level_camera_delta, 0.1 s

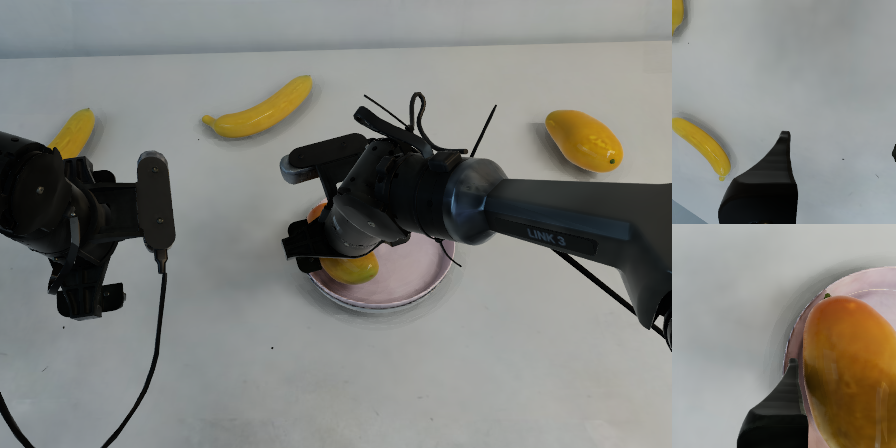R -14 522 390, -18 89 43, 94 2 34, 73. L -244 451 330, -8 92 39, 15 40 -90, 80. Camera 564, -3 78 62, 100 4 0

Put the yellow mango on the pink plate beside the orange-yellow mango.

R504505498499500498500 L502496504501500499501
